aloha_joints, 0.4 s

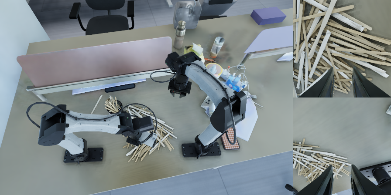R joints 27 90 87 -87 0 45, 238 -190 193, 0 0 -100, -31 -95 0, 30. L joints -80 89 57 -45 -3 35, 63 7 69, 9 -21 -97, -90 40 -17, 32. Camera -200 -24 896, 52 -1 -85, -4 -100 -1
[-1.390, 1.557, 0.994, -0.785, -0.052, 0.614, 0.32, 0.466, 1.565, 1.520, -1.524, -0.002, 0.780, 0.30]

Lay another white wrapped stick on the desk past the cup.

[-1.453, 1.798, 1.310, -0.935, -0.026, 0.786, 0.33, 0.466, 1.565, 1.520, -1.524, -0.002, 0.780, 0.30]
